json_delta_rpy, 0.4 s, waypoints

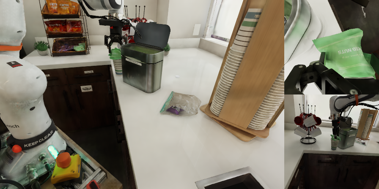R 556 142 150, -21 -9 -97, -42 91 0, 79. Camera -64 -502 406, 69 49 -54, 58 -81 2

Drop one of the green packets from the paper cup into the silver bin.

{"arm": {"position": {"x": -2.9, "y": -1.3, "z": -2.3}, "rotation": {"roll": 0.1, "pitch": -1.2, "yaw": -0.4}, "grip": 0.90}}
